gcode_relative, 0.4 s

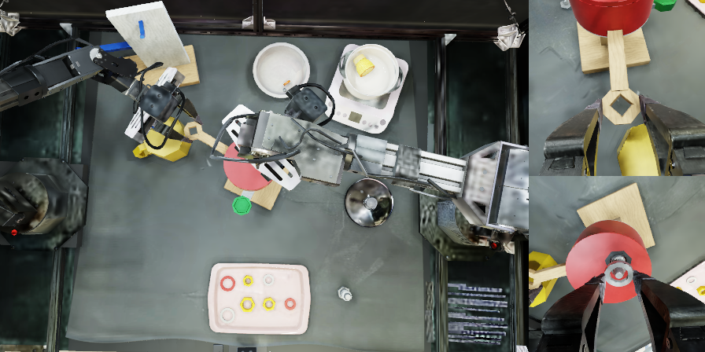R 91 -16 195, 1 1 -100, -70 -71 -1, 26. L 157 126 115, -39 -65 -65, -86 51 1, 36. Camera 3 -17 860, 9 -1 -100, 3 -100 1

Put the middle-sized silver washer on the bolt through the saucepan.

T1 G91 G1 X0.0 Y-0.4 Z-5.5 A0.0 B0.0 C0.0 S0.0
T2 G91 G1 X0.0 Y0.0 Z0.0 A0.0 B0.0 C0.0 S0.0
